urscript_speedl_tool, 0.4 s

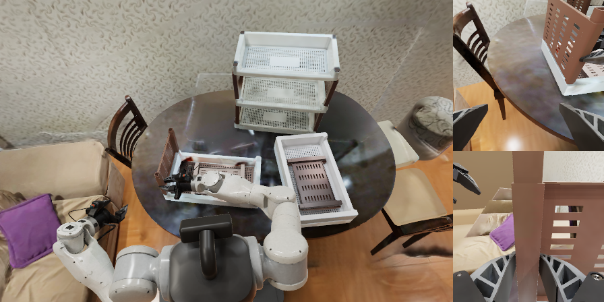R -314 1099 568, -96 25 12, 12 0 99, 22. L -488 1058 453, 25 59 77, 96 -3 -30, 80. Camera 1256, -2 82 57, 100 2 0

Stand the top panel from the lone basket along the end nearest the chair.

speedl(in_tool([-0.016, 0.000, 0.003, 0.00, 0.00, 0.00]), a=5) # right
rq_move(255) # right
speedl(in_tool([0.000, 0.000, 0.000, 0.00, 0.00, 0.00]), a=5) # left
rq_move(0) # left
